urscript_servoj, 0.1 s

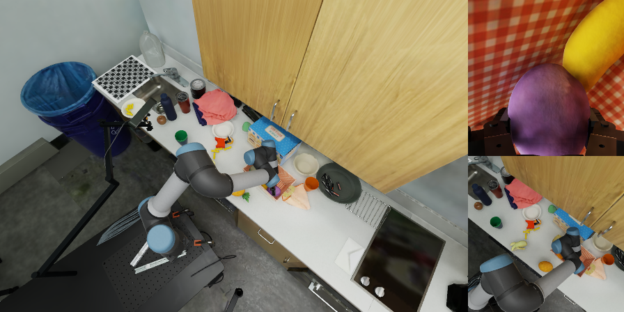R joints -200 -48 87 -111 -135 -130, 580 -258 53, -44 -59 -68, 72 22 -66, 47. Camera 123 -327 1272, 35 29 -89, 64 -77 0
servoj([-3.4961, -0.8375, 1.5124, -1.9439, -2.3572, -2.2675])
rq_move(115)

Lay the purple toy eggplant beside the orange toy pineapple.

servoj([-3.4974, -0.8436, 1.5114, -1.9438, -2.3541, -2.2707])
rq_move(236)
